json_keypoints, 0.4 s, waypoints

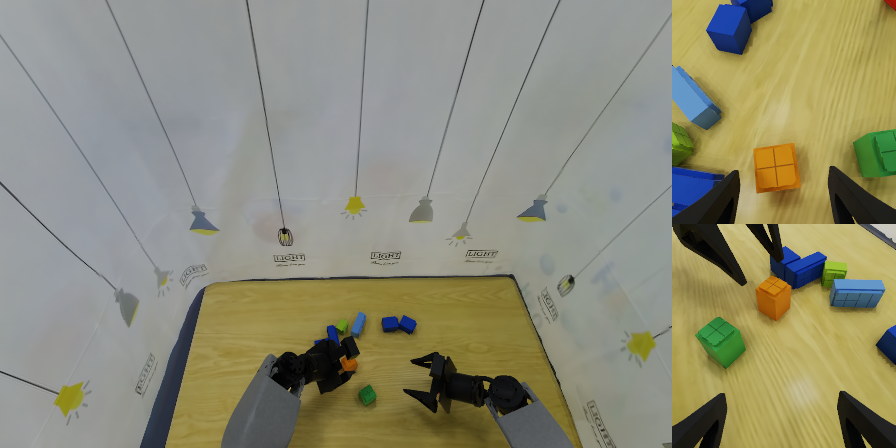R 389 -130 79, 33 80 -50, 93 -38 -1, 69. L 424 29 69, 31 -63 -71, -92 -38 -6, 54. Base. Camera 157 60 931, 64 -1 -77, 0 -100 1
{"right": {"points": [350.0, -226.6, 139.5, 347.9, -113.5, 79.7, 430.1, -147.1, 79.3]}, "left": {"points": [387.2, 105.2, 154.6, 390.4, 15.2, 67.1, 458.4, 43.4, 71.7]}, "base": [0.0, 0.0, 0.000]}

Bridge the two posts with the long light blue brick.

{"right": {"points": [349.9, -226.4, 139.5, 347.4, -113.1, 79.8, 430.4, -147.1, 79.2]}, "left": {"points": [438.6, 52.5, 205.7, 423.1, 1.0, 92.1, 496.6, 10.0, 102.6]}}
